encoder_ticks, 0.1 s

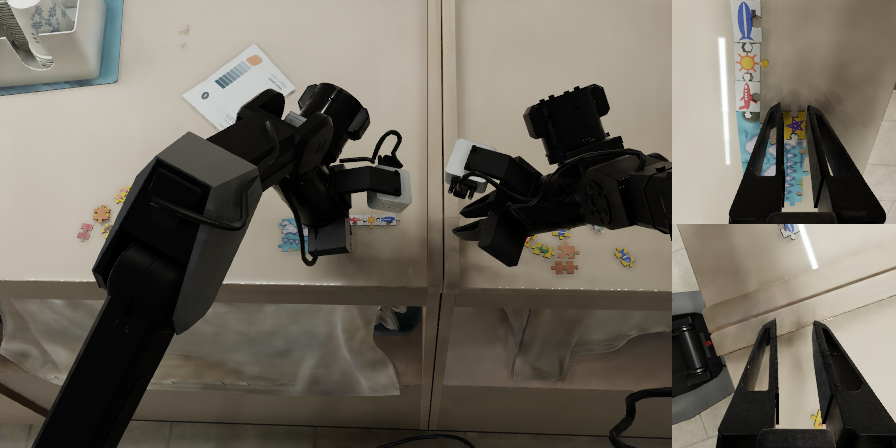R joints 23 141 -82 7 29 -43, 420 -59 55, 20 61 -77, 95 -31 0, 19. L joints -28 158 -123 49 -13 56, 417 82 13, 2 -20 -98, -100 -9 -1, 12. Camera 18 -7 862, 44 11 -89, 7 -99 -8
2310,3648,1113,2126,2380,1563,19,1733,3850,652,2610,1897,2687,12

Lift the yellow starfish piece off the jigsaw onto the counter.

2310,3648,1113,2126,2380,1563,20,1732,3857,614,2642,1899,2685,8
